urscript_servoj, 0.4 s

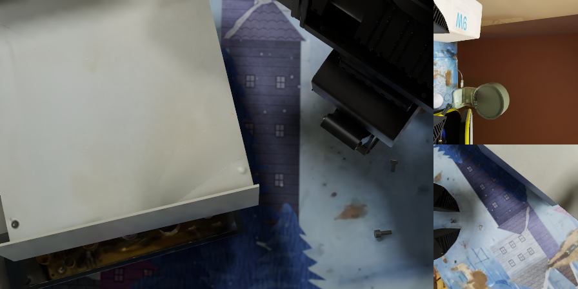R joints -100 -16 141 -103 -129 32 -27, 319 -99 23, 0 0 -100, 76 -65 0, 22. L joints 21 10 4 -137 9 38 -5, 471 223 213, 95 -16 -28, -17 -99 0, 94. Camera 152 -18 854, 18 3 -98, -8 -100 -4
servoj([-1.7521, -0.2848, 2.4529, -1.8035, -2.2483, 0.5559, -0.4662]) # right
rq_move(197) # right
servoj([0.3587, 0.1810, 0.0660, -2.3879, 0.1646, 0.6602, -0.0920]) # left
rq_move(0) # left

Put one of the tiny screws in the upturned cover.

servoj([-1.6955, -0.3111, 2.4070, -1.7732, -2.2117, 0.5942, -0.4890]) # right
rq_move(203) # right
